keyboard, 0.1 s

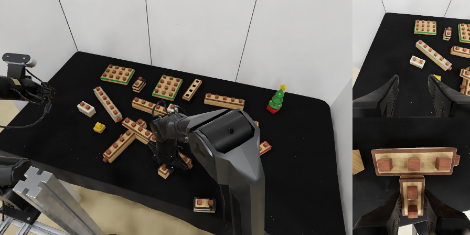R -28 706 375, -1 100 1, 80 1 -59, 31. L -398 511 521, 10 74 66, 99 0 -14, 48. Camera 736, 0 77 63, 100 0 0

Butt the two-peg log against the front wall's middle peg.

R> s1 x31
